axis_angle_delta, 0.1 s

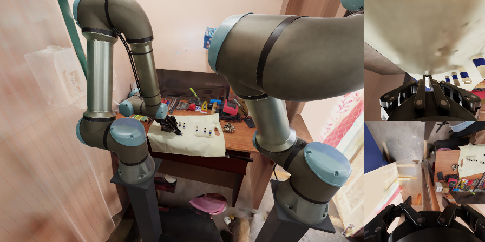R 374 -376 432, 46 0 -89, 2 100 1, 88. L 294 208 18, -11 -78 -61, 99 -14 0, 11. Camera -434 2 600, 80 20 -56, 24 -97 -1

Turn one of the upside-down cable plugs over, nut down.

left position: 0.0 -0.1 0.3; rotation: 0.99 -0.10 0.00 3.6; gripper: 0.0
